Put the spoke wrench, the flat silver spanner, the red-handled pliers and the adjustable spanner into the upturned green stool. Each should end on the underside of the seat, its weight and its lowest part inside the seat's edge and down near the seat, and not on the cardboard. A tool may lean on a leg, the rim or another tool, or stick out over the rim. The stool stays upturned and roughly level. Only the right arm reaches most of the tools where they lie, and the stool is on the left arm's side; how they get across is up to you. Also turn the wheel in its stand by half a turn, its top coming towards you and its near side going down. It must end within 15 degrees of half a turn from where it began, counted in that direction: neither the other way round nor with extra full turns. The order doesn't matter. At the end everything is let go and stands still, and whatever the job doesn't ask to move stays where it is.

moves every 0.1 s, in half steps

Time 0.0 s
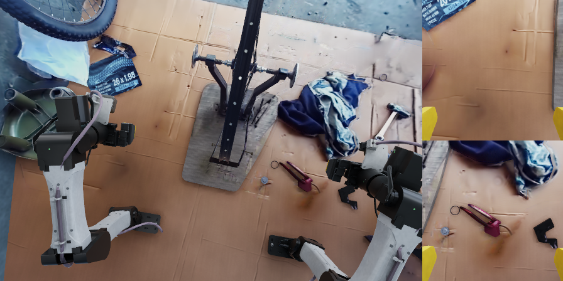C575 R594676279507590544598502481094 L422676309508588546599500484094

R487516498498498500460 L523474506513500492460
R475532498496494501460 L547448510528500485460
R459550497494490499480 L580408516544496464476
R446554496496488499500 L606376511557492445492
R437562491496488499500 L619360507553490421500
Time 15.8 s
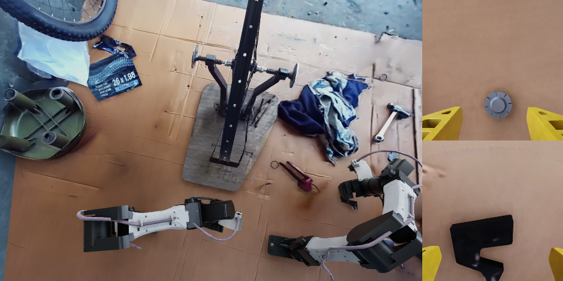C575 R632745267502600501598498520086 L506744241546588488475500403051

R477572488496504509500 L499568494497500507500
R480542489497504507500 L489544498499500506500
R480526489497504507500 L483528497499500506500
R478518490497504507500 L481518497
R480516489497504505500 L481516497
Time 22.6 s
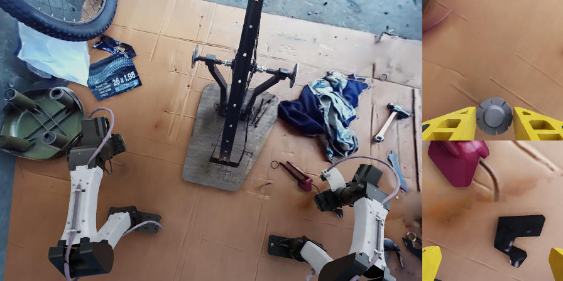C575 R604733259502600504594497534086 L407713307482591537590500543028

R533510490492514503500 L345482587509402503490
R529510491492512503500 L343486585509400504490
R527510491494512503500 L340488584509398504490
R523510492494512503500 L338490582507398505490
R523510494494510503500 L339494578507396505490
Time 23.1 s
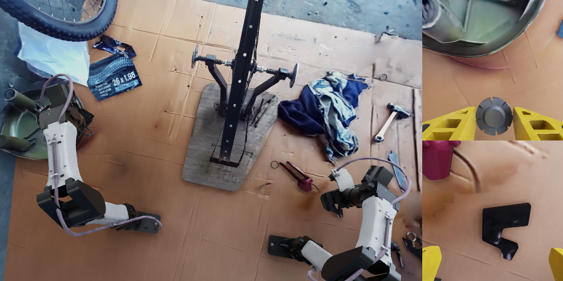C575 R610733258502600502596498526086 L376712325463591517547502588028

R519510494494510503500 L354494571507406507490
R519510492495510505500 L369496564508414509490
R515512493495508505500 L403496548508432509490
R513512496495508505500 L426500540510448510490
R508512497495506505500 L458500524508468509490
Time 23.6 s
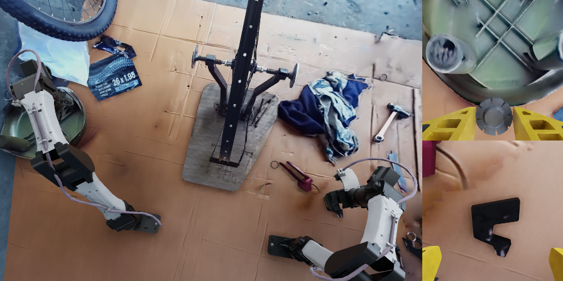C575 R614733258501600501598499522086 L355711337457590499503502600028

R503510495494504503500 L474502513505480507490
R499510496494504503500 L485504507503488504490
R499512496496504503500 L489508504500492502490
R499512496 L489510504
R499512496494502503500 L489512504
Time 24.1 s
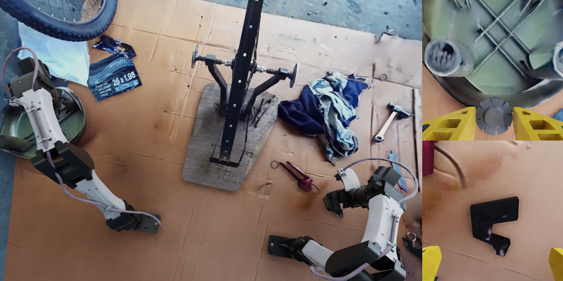C575 R614733258501600501598499522086 L353711338455589499497500600028

R497510494495502505500 L492512503
R499508496 L494506501
hold
hold
hold
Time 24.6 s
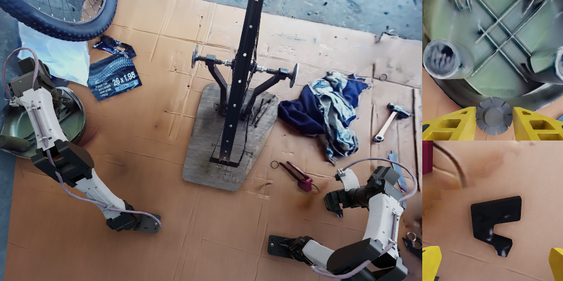C575 R614734257500600499598501521086 L352712338455589497496501600028

hold
hold
R500514500 L493526516500510500490
R498526502 L485550529500520500490
R496546499 L485586529496528499490
R488564492 L495620515489534494490
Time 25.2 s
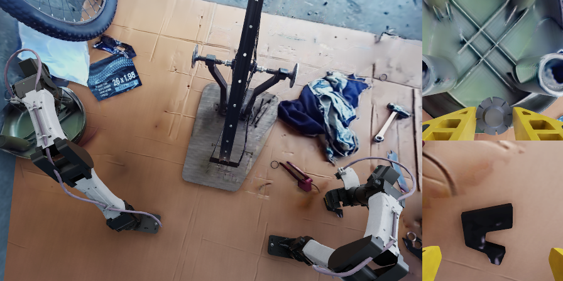C575 R616737259502600501598498520086 L348718344451587505503495600028

R481572483495500507500 L507636503486528492490
R478572482495500507500 L513636494486520490490
R481560485495500505500 L517622491490512490490
R483552485495500507500 L517614491492508491490
R483542487495498505500 L516590489494506491490
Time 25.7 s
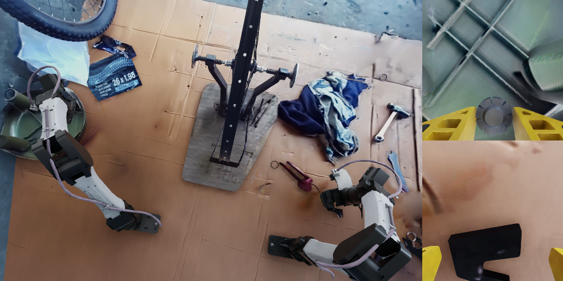C575 R616748259501600501598499520086 L347741344452588506510499599028

R485538486497498505500 L516570489495506493490
R483528487497498505500 L515544491495506493490
R483522485495498505500 L515528491497506494490
R483516485495498505500 L513520494497506494490
R483516485497498505500 L513518494497506494490
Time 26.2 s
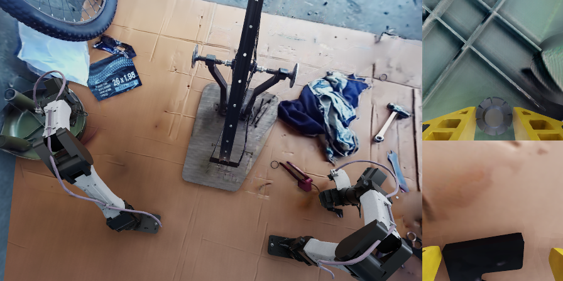C575 R616750259501600501598499520086 L348746343453588505511500599028

R483514487 L513516494497506494490
R483514487 L513516494497504494490
R488510490 L511512496499504494490
R493506495 L508506499
R493504497 L504502501
